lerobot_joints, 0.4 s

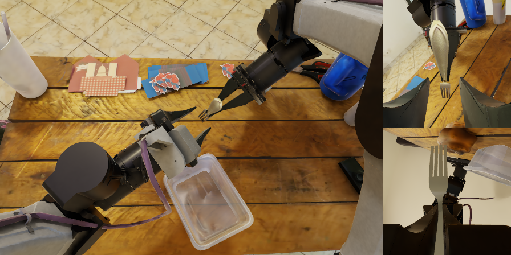R joints 8 127 96 -78 -52 43, 316 -63 115, -32 75 -59, -76 -57 -32, 6. L joints -44 88 18 73 11 20, 271 -30 159, 57 -82 5, -76 -55 -35, 39. Camera 67 1 563, 43 -4 -90, -4 -100 3
{"right_j1.pos": 8.4, "right_j2.pos": 127.2, "right_j3.pos": 95.7, "right_j4.pos": -78.0, "right_j5.pos": -51.8, "right_j6.pos": 42.9, "right_grip.pos": 7, "left_j1.pos": -43.9, "left_j2.pos": 87.8, "left_j3.pos": 18.3, "left_j4.pos": 72.7, "left_j5.pos": 11.3, "left_j6.pos": 20.0, "left_grip.pos": 45}

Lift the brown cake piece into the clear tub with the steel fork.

{"right_j1.pos": 8.4, "right_j2.pos": 127.2, "right_j3.pos": 95.8, "right_j4.pos": -78.0, "right_j5.pos": -51.8, "right_j6.pos": 42.9, "right_grip.pos": 0, "left_j1.pos": -43.1, "left_j2.pos": 89.2, "left_j3.pos": 17.3, "left_j4.pos": 75.8, "left_j5.pos": 13.0, "left_j6.pos": 19.0, "left_grip.pos": 46}
